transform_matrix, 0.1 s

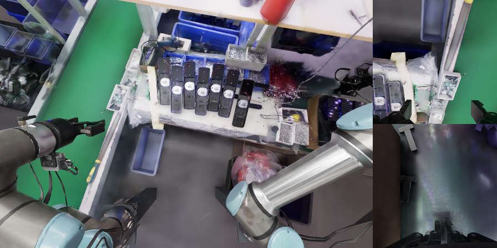R 629 -838 25, 0 0 -100, 98 -22 0, 10. L 402 323 277, 48 -5 -88, 10 100 0, 87. Camera 264 6 767, 25 -1 -97, -2 -100 1
right matrix: 0.222 0.975 -0.003 0.629 0.975 -0.222 0.004 -0.838 0.003 -0.004 -1.000 0.025; gripper: 0.010
left matrix: -0.874 0.095 0.477 0.402 0.083 0.995 -0.047 0.323 -0.479 -0.002 -0.878 0.277; gripper: 0.087

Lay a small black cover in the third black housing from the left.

right matrix: 0.222 0.972 0.082 0.639 0.975 -0.221 -0.016 -0.776 0.002 0.084 -0.996 0.088; gripper: 0.000
left matrix: -0.874 0.095 0.477 0.402 0.083 0.995 -0.047 0.323 -0.480 -0.001 -0.878 0.277
